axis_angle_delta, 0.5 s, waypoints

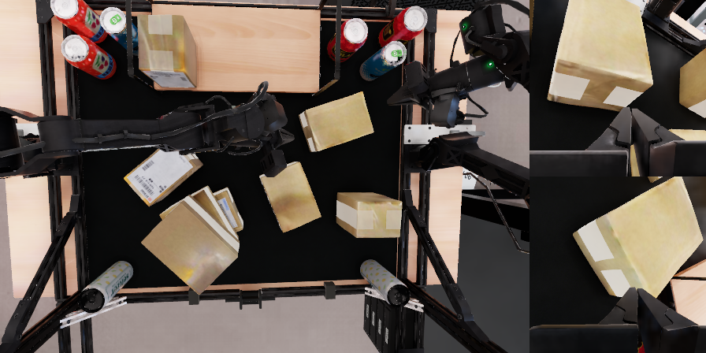R 122 -326 125, -22 64 -73, 21 77 61, 0. L 45 -94 116, -4 -85 -53, -87 -23 43, 0. Camera 6 6 751, -8 -7 -99, 0 -100 7

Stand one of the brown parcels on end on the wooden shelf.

right position: 0.2 -0.3 -1.9; rotation: -0.40 -0.59 0.70 8.2
left position: 0.1 -0.6 -3.0; rotation: 0.59 0.79 0.17 3.0
